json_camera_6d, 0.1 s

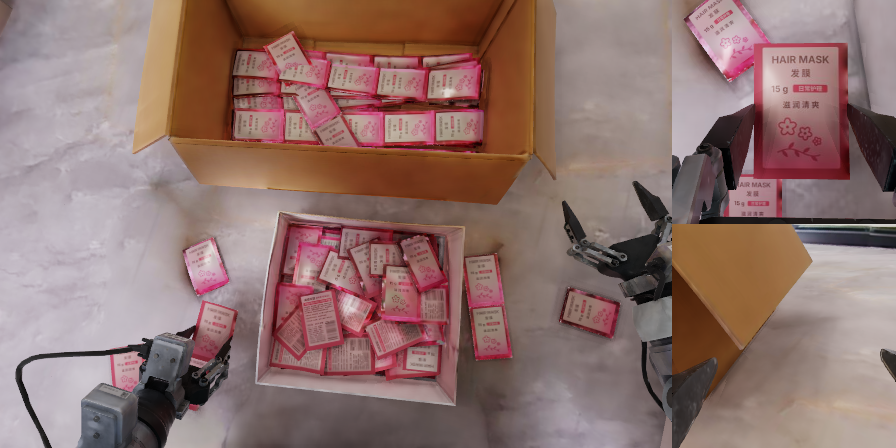R 373 -46 580, -24 -89 38, 96 -27 -3, 101. L -186 167 610, 16 -32 93, 97 23 -9, 58. Camera 713, -4 -14 -99
{"right": {"position": [0.373, -0.046, 0.580], "rotation": [-0.127, -0.361, -0.924, 0.963, -0.266, -0.028], "gripper": 0.101}, "left": {"position": [-0.186, 0.167, 0.610], "rotation": [0.187, -0.917, -0.352, 0.969, 0.232, -0.090], "gripper": 0.058}}

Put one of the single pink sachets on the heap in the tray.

{"right": {"position": [0.373, -0.046, 0.580], "rotation": [-0.127, -0.361, -0.924, 0.963, -0.266, -0.028], "gripper": 0.101}, "left": {"position": [-0.154, 0.139, 0.565], "rotation": [0.140, -0.913, -0.382, 0.971, 0.203, -0.129], "gripper": 0.048}}
